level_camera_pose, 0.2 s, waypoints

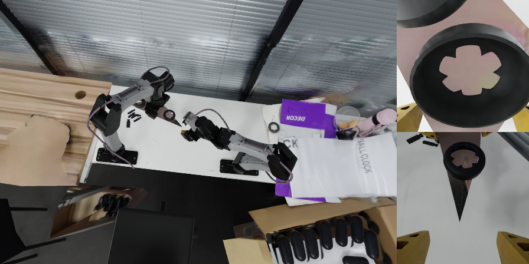R 23 1084 390, -62 64 45, 59 1 80, 58. L -124 1110 490, 0 100 -5, 49 4 87, 76. Camera 1199, 7 95 32, 100 -7 0
R506771348438564545559501580058 L469778373500600495549504587076

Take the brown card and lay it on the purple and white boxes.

R506771348439564546560500580057 L471775373504600496550501586062
